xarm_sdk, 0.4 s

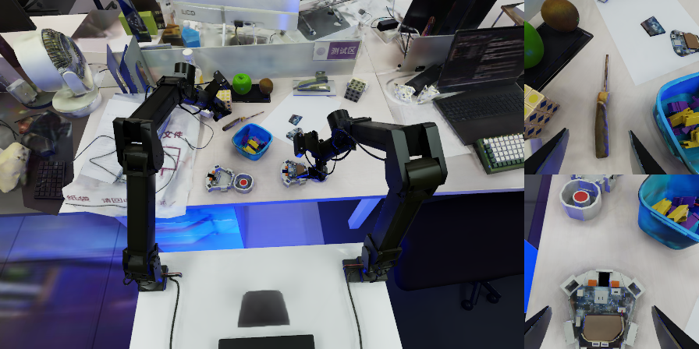R 326 -132 64, 5 70 -71, 100 -3 4, 87. L 555 108 103, 33 -64 -70, -88 -47 1, 48. Camera -171 -9 830, 52 0 -85, -4 -100 -2
right.set_servo_cartesian([326.0, -132.5, 64.3, 176.9, -44.8, 90.3])
right.set_gripper_position(839)
left.set_servo_cartesian([555.1, 108.2, 102.7, 178.8, -45.8, -61.0])
left.set_gripper_position(465)

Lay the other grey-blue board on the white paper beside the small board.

right.set_servo_cartesian([327.2, -118.7, 33.6, 177.8, -44.8, 87.8])
right.set_gripper_position(846)
left.set_servo_cartesian([555.3, 108.4, 102.6, 178.9, -45.8, -61.0])
left.set_gripper_position(463)
